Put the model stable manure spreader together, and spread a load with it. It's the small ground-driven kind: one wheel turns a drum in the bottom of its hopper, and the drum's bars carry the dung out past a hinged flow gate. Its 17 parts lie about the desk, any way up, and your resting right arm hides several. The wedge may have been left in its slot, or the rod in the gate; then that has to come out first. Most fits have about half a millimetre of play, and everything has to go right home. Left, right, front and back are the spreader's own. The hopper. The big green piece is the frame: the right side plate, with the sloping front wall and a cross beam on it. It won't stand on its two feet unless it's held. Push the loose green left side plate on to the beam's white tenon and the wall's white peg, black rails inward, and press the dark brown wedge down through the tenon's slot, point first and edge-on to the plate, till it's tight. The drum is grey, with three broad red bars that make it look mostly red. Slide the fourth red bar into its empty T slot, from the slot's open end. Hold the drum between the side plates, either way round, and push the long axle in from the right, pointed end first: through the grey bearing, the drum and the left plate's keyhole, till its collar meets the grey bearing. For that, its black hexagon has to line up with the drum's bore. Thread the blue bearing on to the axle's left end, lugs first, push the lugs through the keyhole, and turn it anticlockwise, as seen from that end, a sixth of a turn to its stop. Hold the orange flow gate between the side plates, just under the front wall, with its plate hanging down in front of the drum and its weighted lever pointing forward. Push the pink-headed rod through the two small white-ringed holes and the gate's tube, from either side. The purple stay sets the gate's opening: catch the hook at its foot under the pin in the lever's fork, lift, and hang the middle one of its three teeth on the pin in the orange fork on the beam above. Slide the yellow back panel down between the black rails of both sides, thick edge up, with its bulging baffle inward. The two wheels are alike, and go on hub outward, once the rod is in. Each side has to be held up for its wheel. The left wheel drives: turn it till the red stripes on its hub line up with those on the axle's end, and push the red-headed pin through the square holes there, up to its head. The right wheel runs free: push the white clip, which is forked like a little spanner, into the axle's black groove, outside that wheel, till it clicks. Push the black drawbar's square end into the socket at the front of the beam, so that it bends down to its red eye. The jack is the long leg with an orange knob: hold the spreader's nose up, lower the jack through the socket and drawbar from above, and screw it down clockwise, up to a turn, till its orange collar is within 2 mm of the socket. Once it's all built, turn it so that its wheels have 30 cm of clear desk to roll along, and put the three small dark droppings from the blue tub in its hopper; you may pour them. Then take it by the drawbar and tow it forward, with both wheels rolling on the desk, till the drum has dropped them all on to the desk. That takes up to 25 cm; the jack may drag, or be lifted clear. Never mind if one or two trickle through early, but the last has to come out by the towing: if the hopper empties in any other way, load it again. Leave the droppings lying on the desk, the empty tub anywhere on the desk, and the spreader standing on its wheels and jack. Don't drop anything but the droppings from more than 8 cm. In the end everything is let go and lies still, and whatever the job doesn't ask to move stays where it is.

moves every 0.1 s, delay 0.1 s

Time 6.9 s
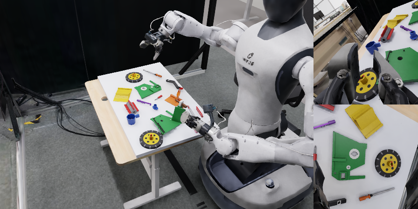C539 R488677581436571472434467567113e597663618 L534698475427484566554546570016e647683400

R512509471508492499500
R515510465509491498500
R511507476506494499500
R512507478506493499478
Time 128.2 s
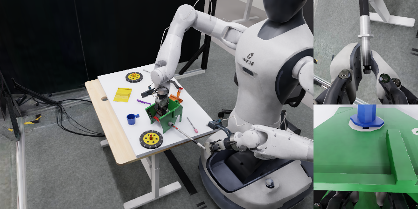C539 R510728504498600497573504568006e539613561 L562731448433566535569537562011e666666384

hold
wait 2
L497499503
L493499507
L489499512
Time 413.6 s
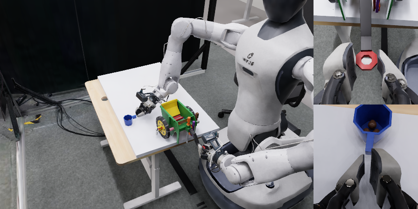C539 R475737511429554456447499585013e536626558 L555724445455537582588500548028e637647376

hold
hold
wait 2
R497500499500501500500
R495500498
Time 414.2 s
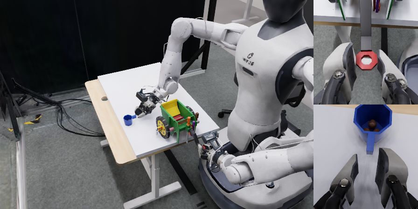C539 R475737511429555456447499585023e536626558 L555724445455537582588500548028e637647376

R494500497501501500500
R494500497
R493500496500501500500
R493500497
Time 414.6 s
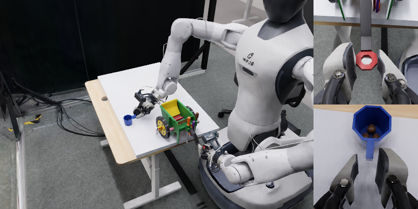C539 R473737510428555457448499585023e536626557 L555724445455537582588500548028e637647376

R496500498
R498500499500501500477
R500500500500501500477
R500500500500500500489
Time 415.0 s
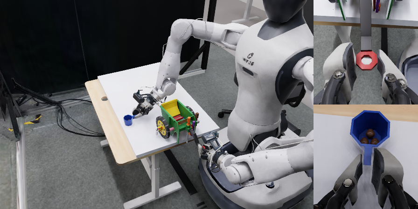C539 R471737510428555458449499586010e536627556 L555724445455537582588500548028e637647376

R500500500500500500492
R500500500500500500492
R500500501500500500492
hold
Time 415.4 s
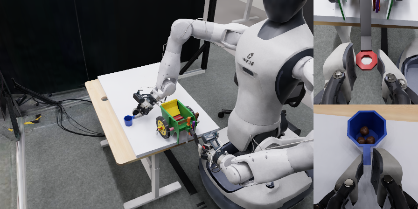C539 R471737510428555458449499586009e536626557 L555724445455537582588500548028e637647376

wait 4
R499485503
R498470505
R496467505
R497467506
R498466508
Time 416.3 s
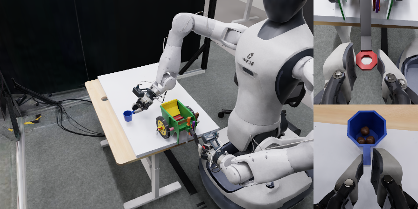C539 R472726511428556458449500586009e538617561 L555724445455537582588500548028e637647376

R497468507
R500469509499502500492e512478521
R503467512499504498492e515476527
R501470511498504499492
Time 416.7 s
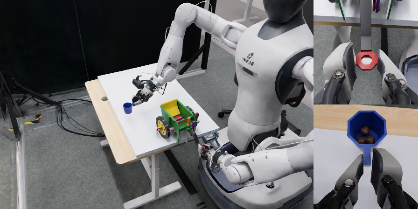C539 R472715514428556459450500587009e542608566 L555724445455537582588500548028e637647376

R502469511497504499492 L496500507
R505469517498505497492 L492500514
R504471514498504498492 L492499516
R506473515497506497492 L489499521
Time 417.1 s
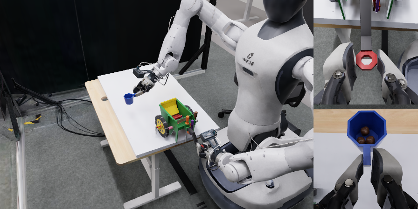C539 R474704520428557461456504590009e548599574 L553724448455537581588500548028e635648377

R511473519496508495492 L485499528
R508477515497506497492e520488523 L488498524
R510482516496508496492e520492524 L488498524
R515484519495511494492 L484499528
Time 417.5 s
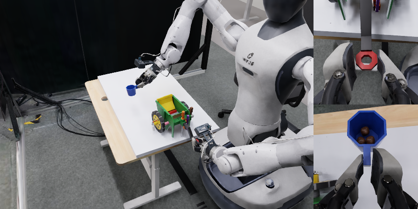C539 R478695526428560466465511593009e557593581 L548725457455537581587500548028e630650380

R511487514497507496492 L487498524
R512491513496507496492 L487498523
R517493518495511494492 L484500527
R514495513496508495492 L487499524e491512510
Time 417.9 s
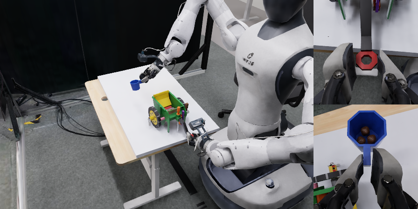C539 R484691532429564471479519596009e564590588 L543725467455537581587500549028e624653383

R513495512496508495492e516500517 L488499523e492512511
R517496516495511493492e519501520 L484499527
R513496511496508495492 L487498523
R513496512496508496492 L487498523
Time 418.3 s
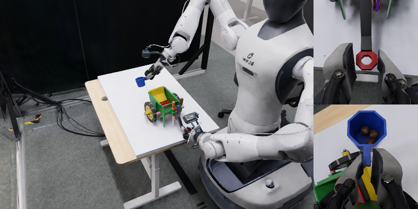C539 R490690538431569476493526596009e571589594 L537724477455537581588500548028e619657389

R518496517495510494492 L483500527
R514497513496507495492 L487499524
R513496513497508495492 L488499523
R517496517496511494492 L484500527
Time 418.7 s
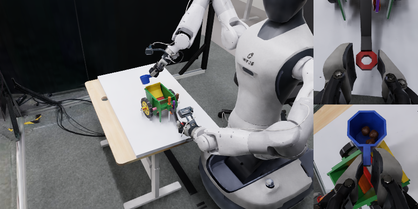C539 R496689543434572480507532594009e577588598 L532724486455537581588500548028e614659395

R513496512497508496492 L487499523
R513496513497508495492e518500509 L487499522e492510517
R518496517495510493492e523499510 L484500526e490512522
R513496512496508496492 L488498523
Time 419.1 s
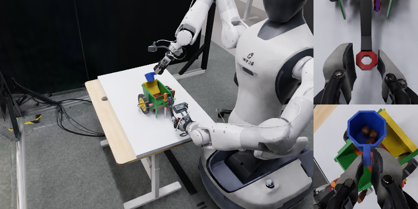C539 R503688548438577484522536591009e584587600 L527725495455537581588500548028e609662401

R504497506499503499492 L488498522
R500499502 L486500522
R499499502 L487499523
R499499502 L493499513
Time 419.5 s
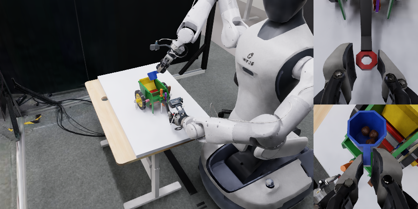C539 R505687550440578485527538589009e587586602 L522725505455537581588500548028e605665409

L494499510
L493499511
L493499512
L495499510
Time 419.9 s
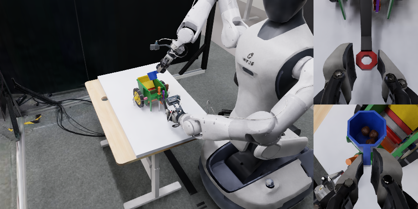C539 R505687550440578485527538589009e588586602 L519725510455537581588500548028e602665415

L496499508
L496499507
L496499507
L496499507
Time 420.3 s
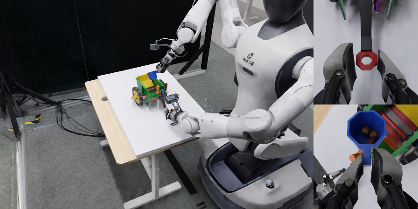C539 R505687550440578485527538589009e588586602 L518725512455537581588500548028e601665417

L497499507
L498499504
L499499502
hold
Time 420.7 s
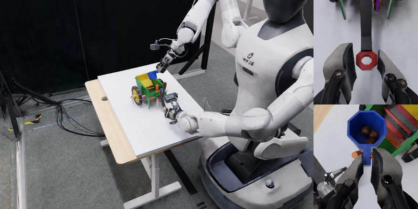C539 R505687550439578485527538589009e588586601 L517724514455537581588500548028e601666419

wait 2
R497499514503497504492
R494498529507494507492
R496500533507495506492
R496501534507495506492 L504500494
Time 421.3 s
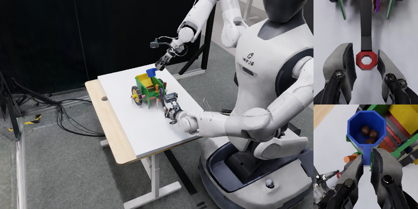C539 R503686557435575486519534592009e591584601 L517724514455537581588500548028e601666419

R495501536508494507492 L507500488
R496501534507495506492 L508500486
R497507534507495507492e503503504 L508500486
R498512535507493508492e499507507 L509500485
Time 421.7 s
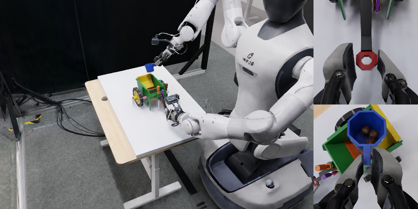C539 R501686570429569487506525597009e593582599 L519724510455537582587499548028e602665415

R500514530505495505492 L508500486
R502521527505497504492 L508500486
R504528523506496505492 L509500485
R506530519505496503492 L508501486
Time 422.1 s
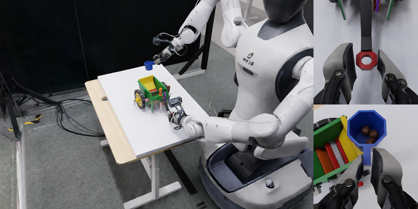C539 R501692581423563486495516599009e591586602 L522724504455537582587499548028e605665409

R507531515503497503492 L508501486
R507534514503497503492 L509500485
R509534512503498501492 L508500486
R508533512504498502492 L508500486
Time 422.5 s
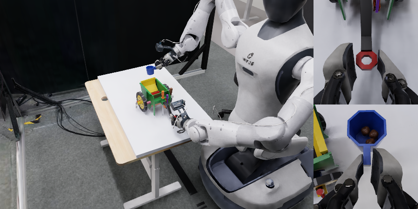C539 R503704587421559485489510599009e584594607 L525724498455536582587499549028e608664404

R507534512504497503492 L509501485
R508533512503497502492 L508501486
R507533512503497502492 L505501493e508502494
R507533511503498503492 L502500497e505503498
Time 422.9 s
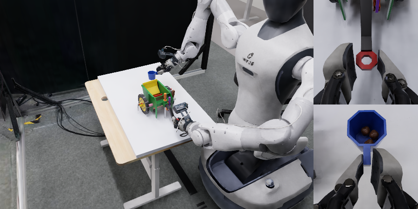C539 R505718592419556484482503598009e579605611 L528724493455536582588500548028e611663400

R507530510503498502492
R505526506
R502522503
R501518501
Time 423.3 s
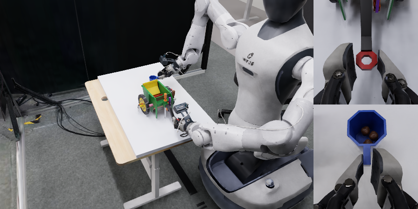C539 R507727595418555484481500598009e576614614 L528724493455537582587500548028e612664400

R500514500
R500511500
R500506499
R500505499
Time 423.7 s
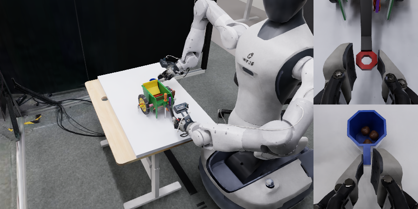C539 R507732595418555484481500598009e576620615 L528724493455537582588500548028e612664400

R500506499
R500507499
R500507499
R500507499
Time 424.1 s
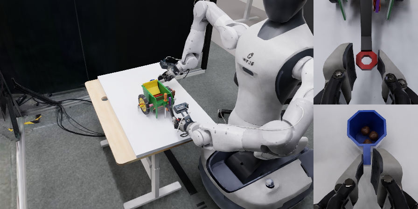C539 R508735595418555484481500598009e575622616 L528724493455537582588500548028e612664400

R500505499
R499502499500500501514
R499500499500500501514
R500500498500500500511
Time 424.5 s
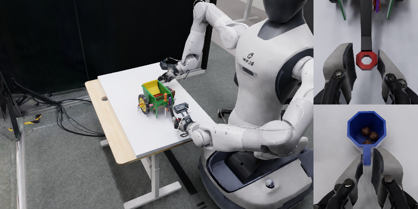C539 R507736595418555484481500598015e575624616 L528724493455537582588500548028e612664400

hold
hold
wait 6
R506486499498501499500
R512472499497503498500
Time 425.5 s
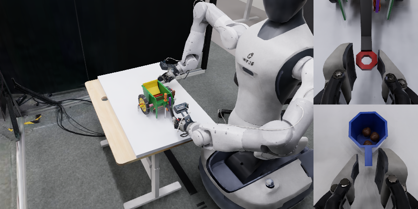C539 R508735595418555484481501598022e575622616 L528724493455537582588500548028e612664400

R513476492494507494500
R512486484491510491500
R510490479490510490489
R508490479489510490489
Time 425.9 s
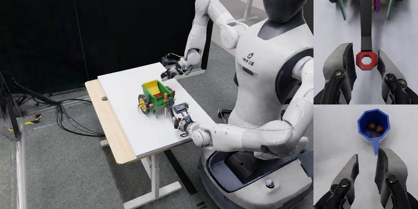C539 R513728592423562488494511599020e577612613 L528724493455537582588500548028e612664400

R507490479489510491488
R506490479490510491494
R506490479490510491493
R506490479489510491500
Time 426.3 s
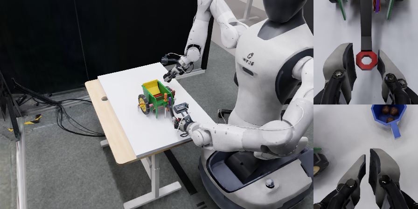C539 R517725584431572490513525596001e580606612 L528724493455537582588500548028e612664400

R506490480489511491500
R505490480490511491500
R505490479490510491500
R505490479490510491500
